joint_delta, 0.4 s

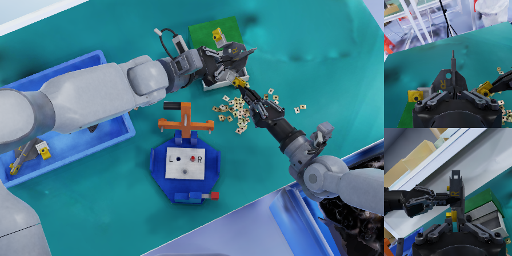R joints -161 -33 78 103 121 40 -18, 547 -127 146, 80 58 -14, 40 -69 -60, 9. L joints 138 71 -74 -83 -90 -3 2, 616 -108 156, 41 -69 -59, -91 -34 -23, 4. Camera 115 3 1254, 29 0 -96, -2 -100 0

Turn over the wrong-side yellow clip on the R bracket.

R507480491491517508499491 L500500500500500500500496
